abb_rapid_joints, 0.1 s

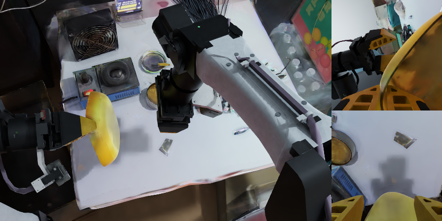R joints 24 92 74 -69 -10 112, 257 -42 134, -2 20 -98, -100 -4 2, 51. L joints 23 95 47 -94 75 -109, 208 104 174, 18 -97 -17, 27 21 -94, 4. Camera -5 3 711, 42 -7 -91, -3 -100 7
T_ROB_R: MoveAbsJ [24.0,91.6,73.7,-68.7,-10.4,112.4], vmax, fine, tool0;
T_ROB_R: g_MoveTo 50.5;
T_ROB_L: MoveAbsJ [22.7,94.7,46.6,-94.4,74.7,-109.1], vmax, fine, tool0;
T_ROB_L: g_MoveTo 3.6;

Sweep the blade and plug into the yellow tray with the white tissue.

T_ROB_R: g_MoveTo 50.1;
T_ROB_L: MoveAbsJ [23.0,93.3,48.1,-93.8,75.0,-109.9], vmax, fine, tool0;
T_ROB_L: g_MoveTo 0.0;
